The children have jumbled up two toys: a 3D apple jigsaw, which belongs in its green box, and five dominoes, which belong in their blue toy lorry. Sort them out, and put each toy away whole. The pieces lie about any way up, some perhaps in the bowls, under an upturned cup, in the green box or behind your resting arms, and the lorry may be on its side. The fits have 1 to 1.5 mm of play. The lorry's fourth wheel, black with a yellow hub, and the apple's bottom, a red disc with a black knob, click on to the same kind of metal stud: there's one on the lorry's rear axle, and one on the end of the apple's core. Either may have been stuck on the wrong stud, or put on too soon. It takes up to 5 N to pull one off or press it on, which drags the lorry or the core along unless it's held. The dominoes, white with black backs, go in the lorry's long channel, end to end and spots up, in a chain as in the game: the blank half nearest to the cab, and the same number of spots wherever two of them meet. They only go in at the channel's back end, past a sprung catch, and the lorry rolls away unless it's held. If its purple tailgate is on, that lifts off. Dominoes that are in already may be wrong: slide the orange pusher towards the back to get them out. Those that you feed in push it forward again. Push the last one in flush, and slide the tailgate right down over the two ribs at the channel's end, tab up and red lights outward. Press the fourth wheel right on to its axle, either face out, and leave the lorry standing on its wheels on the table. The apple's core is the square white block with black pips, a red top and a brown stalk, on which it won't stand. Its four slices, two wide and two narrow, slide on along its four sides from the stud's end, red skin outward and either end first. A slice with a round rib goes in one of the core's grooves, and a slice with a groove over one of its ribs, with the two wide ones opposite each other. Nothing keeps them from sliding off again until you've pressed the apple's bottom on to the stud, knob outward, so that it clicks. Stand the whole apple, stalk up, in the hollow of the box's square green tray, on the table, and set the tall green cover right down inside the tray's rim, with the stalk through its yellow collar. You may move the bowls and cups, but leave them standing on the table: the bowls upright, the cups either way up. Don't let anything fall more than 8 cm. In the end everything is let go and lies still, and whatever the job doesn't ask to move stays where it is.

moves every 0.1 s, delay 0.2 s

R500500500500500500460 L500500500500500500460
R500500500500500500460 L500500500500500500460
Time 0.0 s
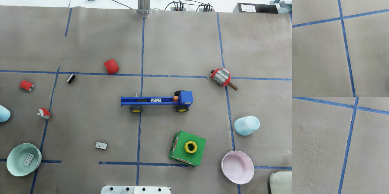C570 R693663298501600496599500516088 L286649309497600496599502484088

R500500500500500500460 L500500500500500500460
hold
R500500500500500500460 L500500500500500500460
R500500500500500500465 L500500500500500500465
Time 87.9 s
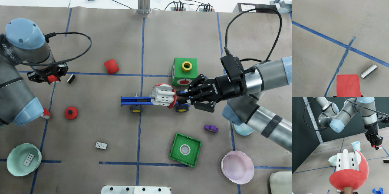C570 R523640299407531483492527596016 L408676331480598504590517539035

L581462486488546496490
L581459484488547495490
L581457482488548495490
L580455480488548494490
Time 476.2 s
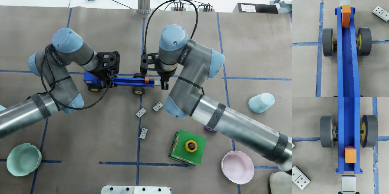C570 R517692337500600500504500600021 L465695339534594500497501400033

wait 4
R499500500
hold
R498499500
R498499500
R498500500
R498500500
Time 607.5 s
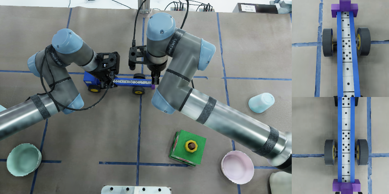C570 R508682337501600499504500600030 L465695338535594500497501400033

R499494500
R499494500
R499494500
R499494500
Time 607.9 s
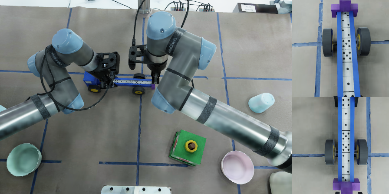C570 R508681337501600499504500600030 L465695338535594500497501400033

R499495500
R499497500
R499498500
R499498500
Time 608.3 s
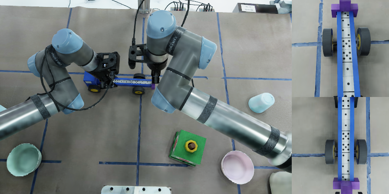C570 R508680337501600499504500600030 L465695338535594500497501400033

R499498499
hold
hold
hold
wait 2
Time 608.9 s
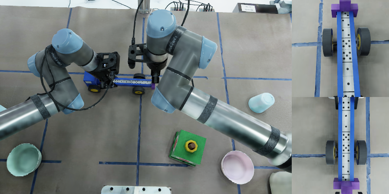C570 R507679337500600500504500600030 L465695338535594500497501400033

hold
L499501499500500500516
L499501499500500500516
L499501499500500500516
L499501499500500500516
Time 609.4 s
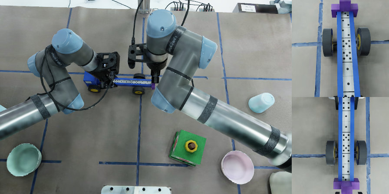C570 R507679337500600500504500600030 L465695338535594500497501400033

L499500500500500500513
L500499501
hold
hold
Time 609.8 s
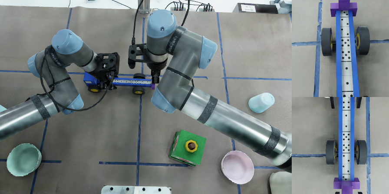C570 R507679337500600500504500600030 L465696338534594500497501400049

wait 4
L493480500
L486461500
L481443499
L479431499
L484423499
L489419498
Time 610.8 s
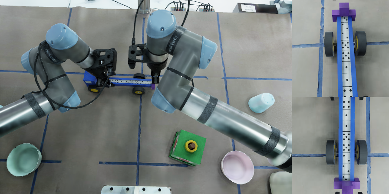C570 R507679337500600500504500600030 L463688338535594500497501400049

L493437498
L495457498
L497476499
L498489499
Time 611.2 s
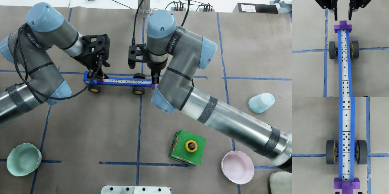C570 R507679337500600500504500600030 L460670338535594500497501400049

L498496499
hold
hold
L500502500
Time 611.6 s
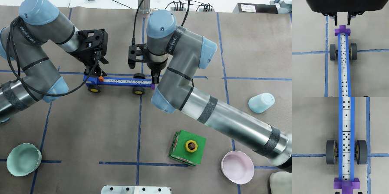C570 R507679337500600500504500600030 L459665338535594500497501400049

L500502500
L500502500
L500502500
L500502500
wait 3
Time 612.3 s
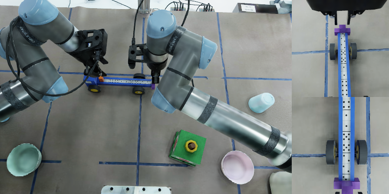C570 R507679337500600500504500600030 L459665338535594500497501400049

hold
hold
hold
hold
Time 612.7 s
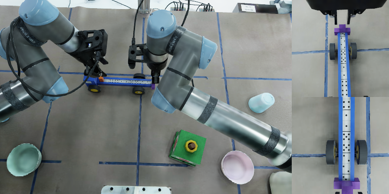C570 R507679337500600500504500600030 L459665338535594500497501400049

hold
hold
hold
hold
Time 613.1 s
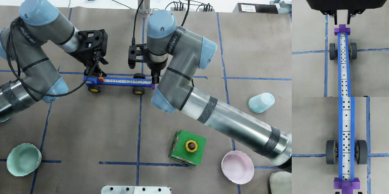C570 R507679337500600500504500600030 L459665338535594500497501400049

hold
hold
hold
hold
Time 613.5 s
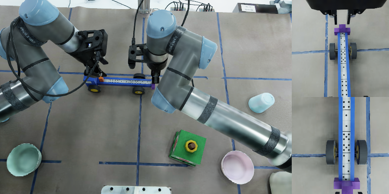C570 R507679337500600500504500600030 L459665338535594500497501400049

done
